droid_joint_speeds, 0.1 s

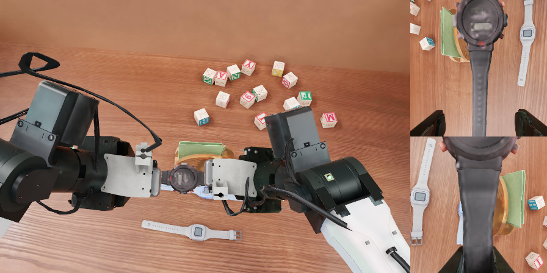R joints 24 79 70 -49 -19 -71, 293 -56 223, 30 50 -81, 92 7 39, 18. L joints -20 72 79 -68 13 70, 259 117 278, 37 -38 -85, -92 -3 -39, 47. Camera 40 -17 805, 50 3 -87, 10 -99 2

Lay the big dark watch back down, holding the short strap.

[0.00, 0.00, 0.00, 0.00, 0.00, 0.00, 1.00, 0.08, -0.05, 0.28, -0.33, 0.05, 0.09, 0.48]
